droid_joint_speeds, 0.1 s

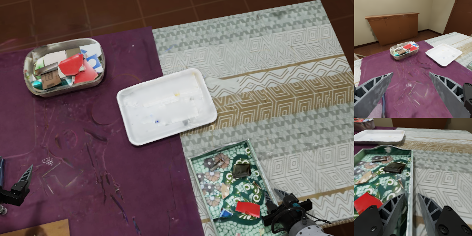R joints -146 -72 99 -118 13 15 9, 239 -248 19, 73 14 -67, 20 -98 0, 28. L joints 138 -44 -134 -113 -39 26 -36, 362 400 216, 78 -30 -55, -38 -93 -3, 78. Camera 139 41 1005, 35 -5 -94, -13 -99 0

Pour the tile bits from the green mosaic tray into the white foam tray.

[0.01, 0.00, -0.01, 0.03, 0.00, -0.03, 0.00, 0.66, 0.00, 0.00, 0.00, 0.00, 0.00, 0.00, 0.00, 0.00]
